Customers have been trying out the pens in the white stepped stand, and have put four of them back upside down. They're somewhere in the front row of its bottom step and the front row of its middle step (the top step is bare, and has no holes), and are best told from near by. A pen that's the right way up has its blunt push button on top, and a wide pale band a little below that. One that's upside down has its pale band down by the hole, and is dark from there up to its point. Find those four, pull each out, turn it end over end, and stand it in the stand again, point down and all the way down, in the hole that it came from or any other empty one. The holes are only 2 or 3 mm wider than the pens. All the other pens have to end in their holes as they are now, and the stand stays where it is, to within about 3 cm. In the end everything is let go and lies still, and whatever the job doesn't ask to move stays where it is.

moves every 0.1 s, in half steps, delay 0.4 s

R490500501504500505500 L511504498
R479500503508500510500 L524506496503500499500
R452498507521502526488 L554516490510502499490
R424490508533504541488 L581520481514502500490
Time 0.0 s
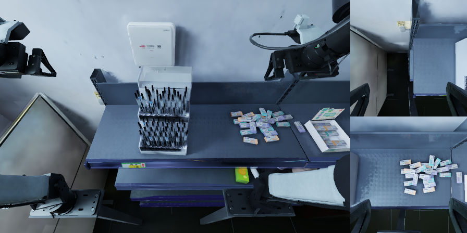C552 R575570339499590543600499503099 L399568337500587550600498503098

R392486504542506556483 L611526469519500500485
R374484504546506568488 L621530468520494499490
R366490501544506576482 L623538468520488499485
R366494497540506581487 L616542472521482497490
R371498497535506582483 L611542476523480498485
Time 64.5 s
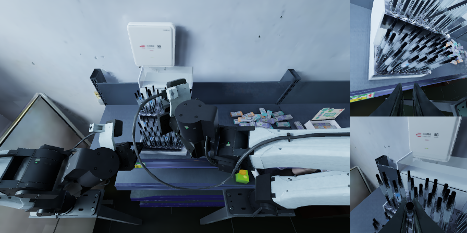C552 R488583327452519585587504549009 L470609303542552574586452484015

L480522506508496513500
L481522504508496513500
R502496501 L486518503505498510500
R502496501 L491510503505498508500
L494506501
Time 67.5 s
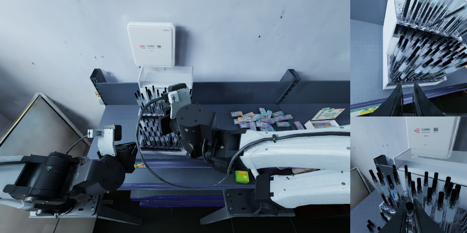C552 R488588329452517586587507548009 L466611305535547581591462483015

hold
R489490498501508498492
R482474495502516501492
R479474496502528497492
R476476496503534495492
R476476501499536494492
R480476506493538496492
R486476517487538501492
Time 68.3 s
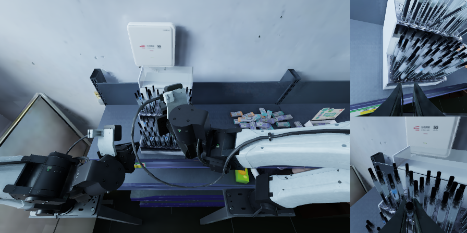C552 R486588329459520589591502542009 L466611305535547581591462483015

R494478527483538508492
R498480529476530518492
R495484530469520525492
R497490531468514527492
R495496530468510524492
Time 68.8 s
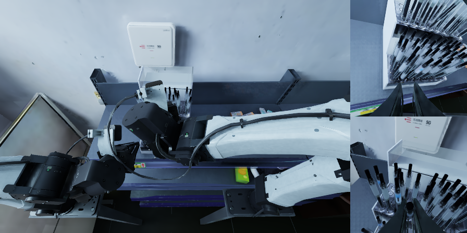C552 R482588331483533593597487522009 L466611305535547581591462483015

R494502524474506519492
R491504521479504517492
R495510511487502508492
R498514506493500503492
R500506504
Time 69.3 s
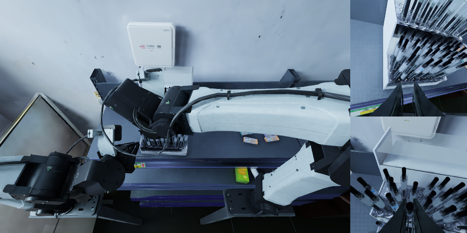C552 R483589335490552585599495514009 L466611305535547581591462483015

R500500504
R501500506
R500500504
R500500504
R501500506
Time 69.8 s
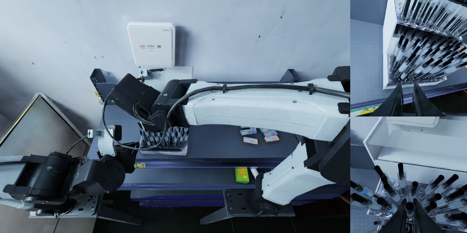C552 R483592336490557582599497514009 L466611305535547581591462483015

R501498506
R501498503
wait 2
R507516497499500497506
R512532496497500493500
R510526495497500493514
R510522495497500493509
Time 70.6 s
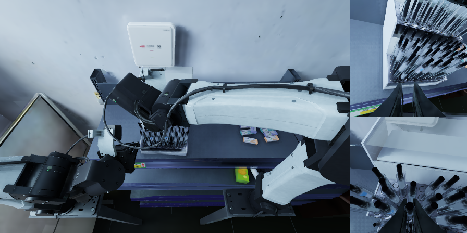C552 R483593337490557582599498514009 L466611305535547581591462483015

R508516495496500495500
R504506498
hold
hold
hold
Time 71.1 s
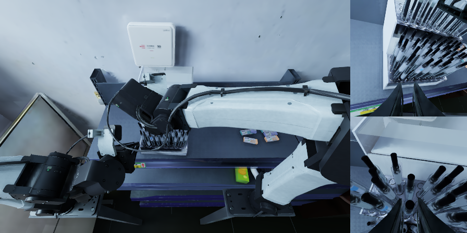C552 R484596336491558581599496514019 L466611305535547581591462483015

R502484482503498499500 L503506499500500507500
R504466464508498503500 L507512497501498513500
R510460444508494524504 L519526493502492530500
R518452431508488546500 L529532492506488542500
R529440447510484576511 L543522511511484538500
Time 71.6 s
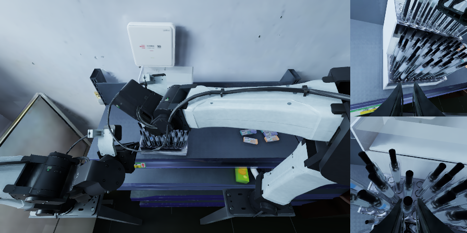C552 R485597336492559581599494514019 L466612305534547581591463483015

R534440465513480594509 L545514529514482530500
R541456467509476589511 L537496543512486515500
R542478465506474575508 L525484550511490502500
R527492470505476551506 L517474540508494495500
R512496474502480534500 L514474526508498498500
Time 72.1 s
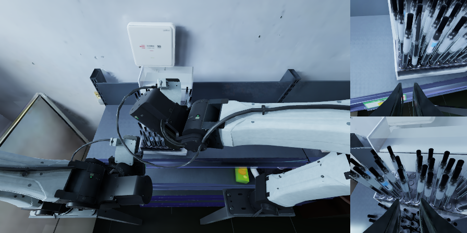C552 R489589327466543583593530522030 L469624303513556582599499486015

R499496483500486519500 L514476516507498497500
R496494488500490512500 L515476514508498495500
R495490492499494509500 L515476514506496494500
R498488496500496507500 L515476514506496494500
R498488496500496507500 L511480512506496494500
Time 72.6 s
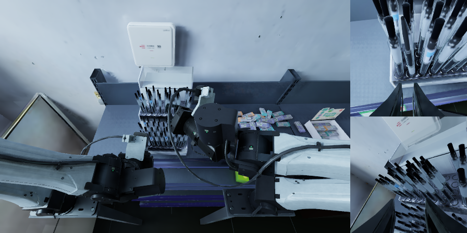C552 R496586323446524581574559532039 L470626308508555583599503489015

R498486496500496507500 L505488508
R499490497501498506500 L502494504
R499494497 L503496502
hold
hold
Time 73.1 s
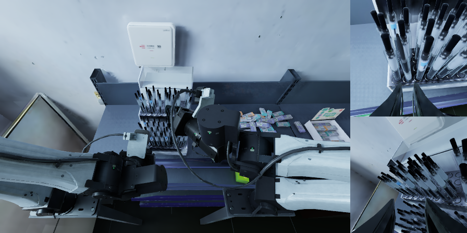C552 R495586322443523579571561534039 L472623309508553584600501490015

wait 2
L490510505498500503500
L479520510497500508500
L480520516499502509500
L480522516498504511500
L480522516497504512500
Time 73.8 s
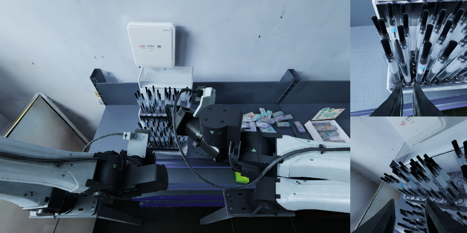C552 R495586322442522579570562534039 L472622310507552585600500491015

L481520514494504513500
L493512507495504508500
L504502500494506501500
L508502495496506500500
L506504494496504500500
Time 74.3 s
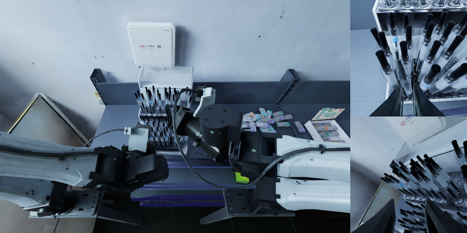C552 R495586322442521579570562534039 L472622315506551586600500493015

L503504495494504498500
L503504495494504498500
L503504495494504498500
L503502495
L503502495
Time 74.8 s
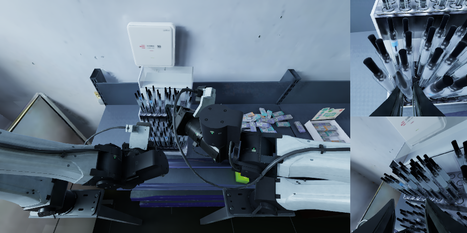C552 R495585322442521579570562534039 L472622316506551586600502492015

hold
hold
hold
hold
hold
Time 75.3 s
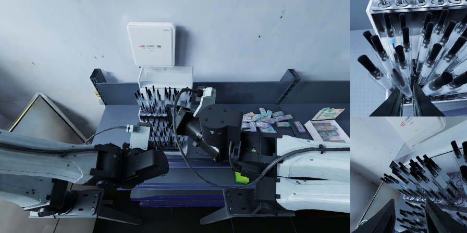C552 R495585322443521579570562534039 L473623315507553584600501490015

hold
hold
hold
hold
L497500501502500501491
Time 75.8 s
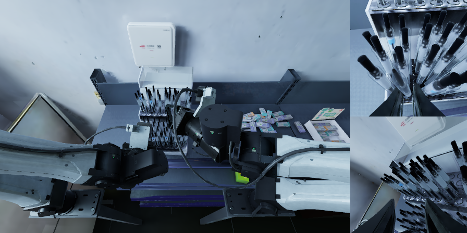C552 R495585322443521579570562534039 L473623315508553584600501490015

L497500501502500501491
hold
hold
L508486503501500498500
L519472503502500494500
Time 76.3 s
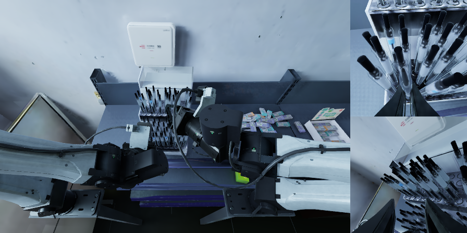C552 R495585322443521579570562534039 L473623315508553584600500490008

L519464503502500494500
L518458502502500494500
L513458501
L513460501502498494500
L504478500501498498500
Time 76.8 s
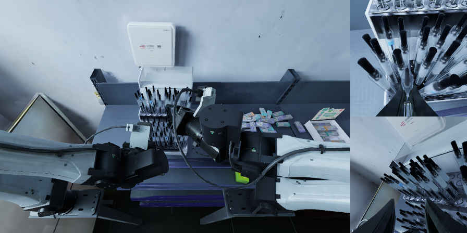C552 R495585322443521579570562534039 L473621315508553584599500490007

L497498498502500501500
L497500498
L496500500
L496502500
L496502500
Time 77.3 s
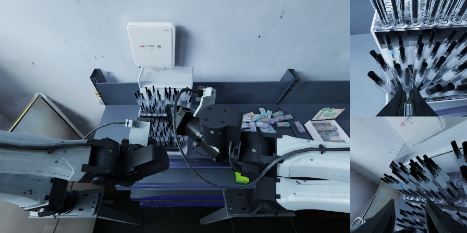C552 R495585322443521579570562534039 L474617316508553584599501490007

L496502500
L496504500
L496502500
L496502500
hold
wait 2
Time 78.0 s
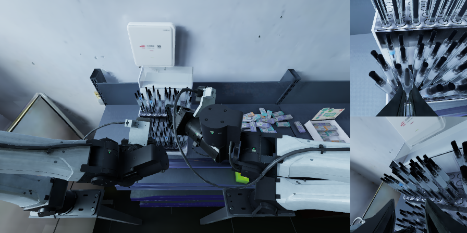C552 R495585322443521579570562534039 L473617316508553584599500490007

hold
L500488500
L500478500
L502466501
L504456500
L508452503
L508450503
L514452493
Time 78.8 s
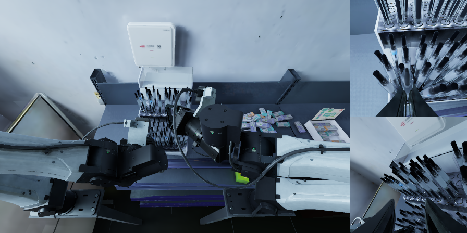C552 R495585322443521579570562534039 L473616315508553584600500490007

L516456482500500493500
L516450460494498484500
L516444446489494474500
L512442463469486444500
L507448485451478421500
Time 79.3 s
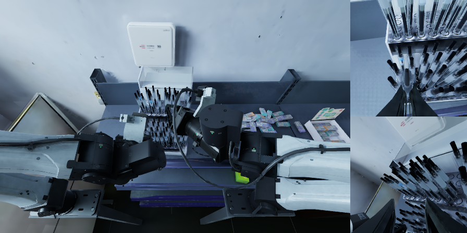C552 R495585322443521579570562534039 L470611315505553584599505490007

L500456496436478411500
L499464497428480413500
L507470490425486413500
L511470486423490412500
L517466485423494410500
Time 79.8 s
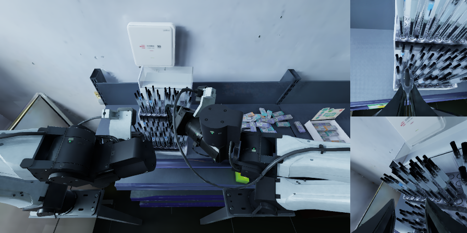C552 R495585322443521579570562534039 L467600310515564576597476501007

L517466485424496408500
R493498496501502503500 L521464485424500408500
R484498492503504507500 L523464484425504406500
R464498479507510514500 L523466486423506405500
R447506468509516515500 L523462486424506403500
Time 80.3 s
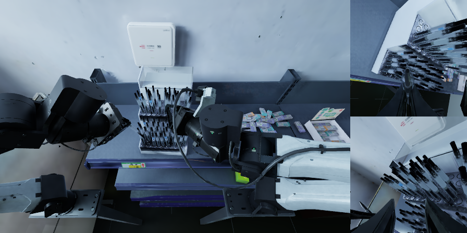C552 R495585322443521579570562534039 L461593315542573554566435537007

R430512457511524519506 L525458487433508409500
R424510456515534524506 L522458488437510417500
R421504471515538524506 L521466485449512436500
R420494487516540520500 L519468481460512451500
R436488525512532508500 L517476480474512467500
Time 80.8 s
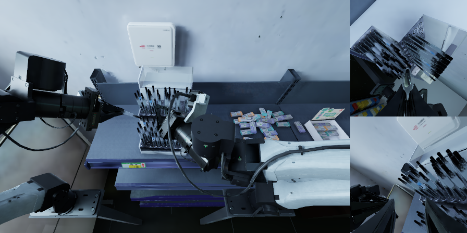C552 R486582317441508581561570537041 L458588321570560538523429567007

R449494553507520493500 L514484483482512476500
R468488553504510493500 L511488486486510484500
R475484550504506498500 L509490489490510486500
R475492527 L508492491493508488500
R477498514503496495500 L508492491492508490500
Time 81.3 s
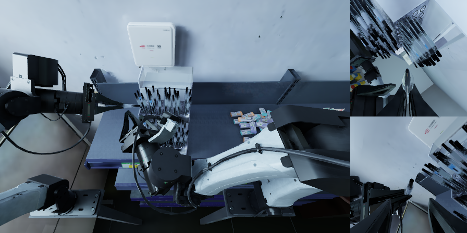C552 R469582313457489589552578534048 L459584322586543528503442581007

R480498506503496495500 L507494490494508491500
R481498507503496495500 L504496493496506495500
R481498507 L503496495
R481498507
R485498505
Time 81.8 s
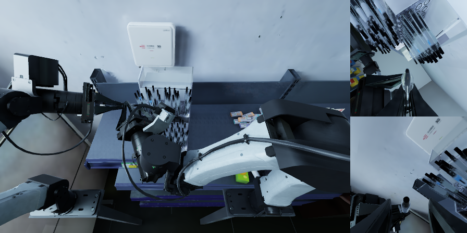C552 R468580319461489592554578532048 L460584321589540524502445584007

R492498502
R494500501
hold
hold
hold
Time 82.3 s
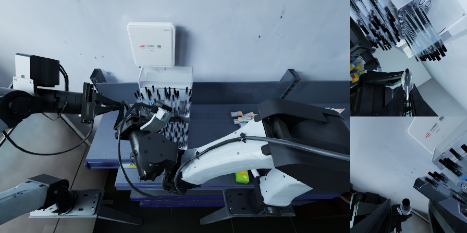C552 R466580320460489591555577534048 L460583320590538522503446584007

hold
hold
hold
hold
hold
hold
hold
L499498502
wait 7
R502498501499500502478
R500498500499500502478
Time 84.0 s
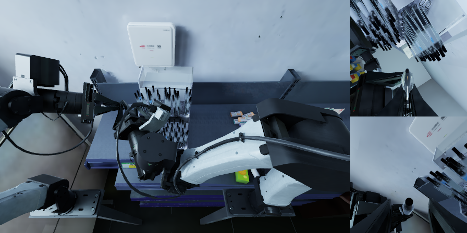C552 R465580320459488591555576534048 L460583320589539522502446584007

R501498498499500502464
R501496498499500502474
R503500499500502500492
R504500500500502500492
R503500499500502500492
hold
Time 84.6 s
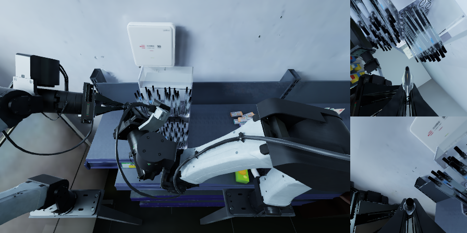C552 R465580320459488590554576535009 L460584320589539522502446584008

hold
L500498500501500498516
L500498500501500498516
L500498500501500498509
hold
R497498498
R497500498
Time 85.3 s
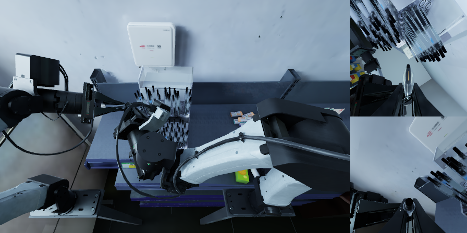C552 R466580320460489591555577533009 L460584320589539522502446584022

L487496494498500499508
L474492493498500499508
R500504488500498496492 L448490481509508504514
R503508481501498491492 L434486474525516509511
R512520460502496478492 L445510467559534519500
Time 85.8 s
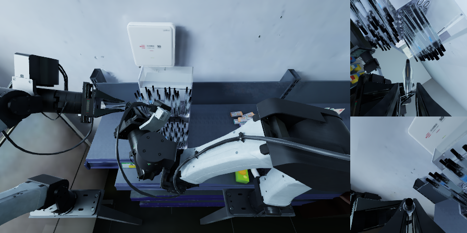C552 R466580320461489591555577533009 L460583320589539523502446584024

R519530438504494464492 L462534466590552527495
R534542425506494447492 L469558459601562535489
R548542426510494437492 L469572456603564540492
R559546445512496429492 L467588452600562544492
R563552462513496425492 L464594448597562546494
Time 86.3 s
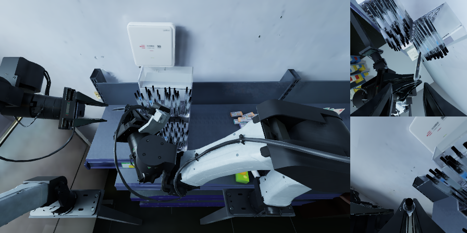C552 R465584316457492590561570536009 L448585313587545519513441579039

R561554483513494428492 L464596446594562549491
R558554492513494432492 L462596444592562550494
R537554509510494452492 L464590446584558547493
R516556520506494473492 L466584449576556544495
R505552522503494485492 L476566460558546535500
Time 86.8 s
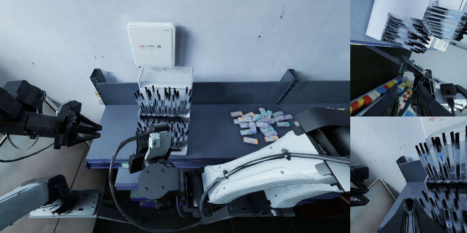C552 R473594305452509587584532543009 L442597305583553519547417529024

R503556525501498484492 L485552469542538527500
R505542515500498488492 L494536477522526517500
R506526509500498493492 L499526480509516508500
R510518507500500493492 L499518483500510504500
R513518506500500493492 L501518484494506501500
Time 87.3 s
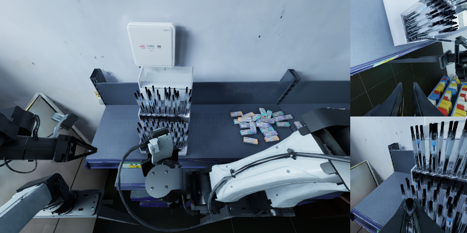C552 R477604307452516586588508547009 L436610298573563527569434470015

R513516506 L503516485493504500500
R513516506 L501516487491502499500
R508510505 L500514488491500499500
R505506503 L500508493494500498500
R504504500 L500504496
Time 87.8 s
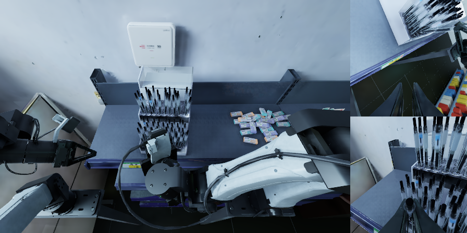C552 R476606308451517586587506549009 L435612297572565527569440461015

hold
hold
hold
hold
R506504499501498503492
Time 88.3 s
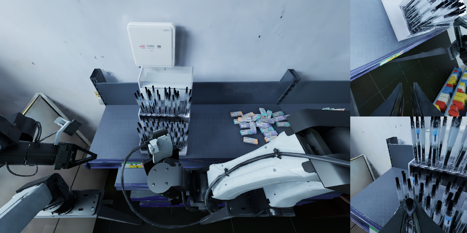C552 R478607308452518586587505548009 L435613295572565524569438462015

R512506496501496506492
R504516500
R497522505
R491526506
R492528505
R493522503500498496492
R493520503
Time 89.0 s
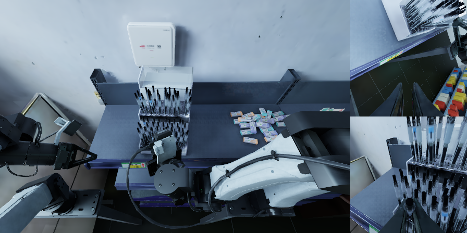C552 R479608308450516585587508549009 L435613295572565524569438463015

R494516501
R496512500
R498510499
R498510499
R498508499
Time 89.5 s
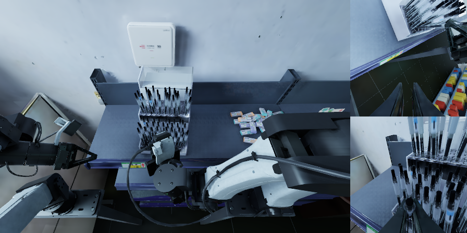C552 R478612309450516585587507549009 L435613295572565524569438463015

R499506497
R499506497
R499506497
R487494494498508499492
R475482491497516501492
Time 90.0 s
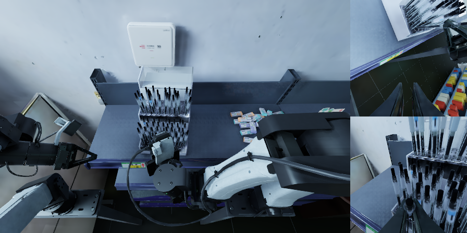C552 R478613310450516585587507549009 L435613295572565524569438463015

R470476495498528499492
R470478495497534498492
R474478507493540500492
R479478517491544506492
R480482520484542514492
R479486517477538521492
R485478524469532533492
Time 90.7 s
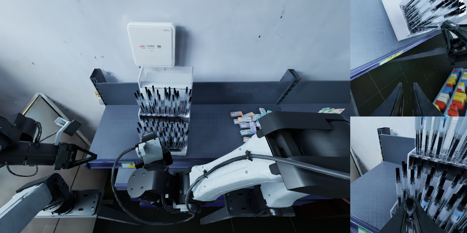C552 R473613310468525591593490536009 L435613295572565524569438463015

R488470530464526541492
R489474531462518537492
R488480530463512531492
R486480525471508526492
R484476518479504522492
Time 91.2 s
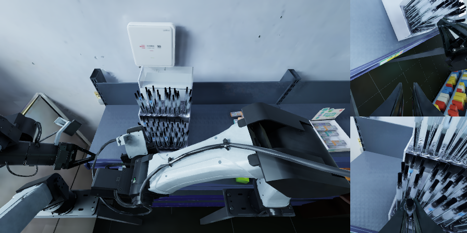C552 R472613313489541590598488518009 L435613295572565524569438463015

R492486509489502514492
R500498504494502506492
R500492504
R500488504
R498488503
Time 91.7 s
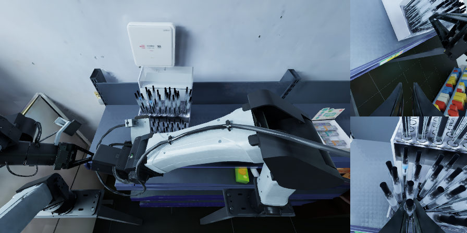C552 R472617317491558581599495514009 L435613295572565524569438463015

R498488503
R498488503
R498488503
R498488503
R498488503
R499488502
R499488502
R499490502
R498490503
R498490503
R499490502
R499490502
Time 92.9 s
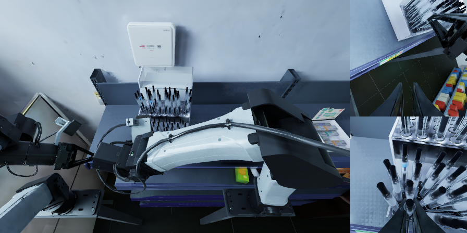C552 R472618317491559580599496514009 L435613295572565524569438463015

R497490501
R497490501
R497490501
R497492501
R497494501
R497496501
R497496501
hold
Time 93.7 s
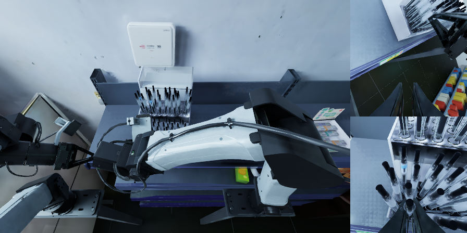C552 R473617317491559580599497514009 L435613295572565524569438463015

hold
R510512499502500497506
R518528498500500493500
R518528498501500491514
R518526498501500491509
R517524499500500493500
R517524499500500493500
R517524499501500491500
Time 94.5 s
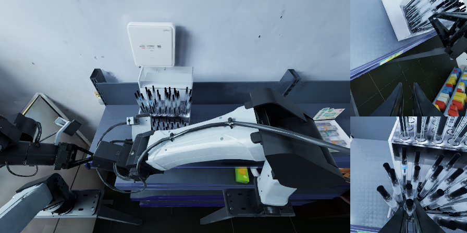C552 R472617317491559580599498513012 L435613295572565524569438463015

R518524498501500491500
R513520499500500493500
R498496482503500499500 L500500500500500500524
R485472464507498507500 L500500500500500500524
R521466449502496504500 L500500500500500500512
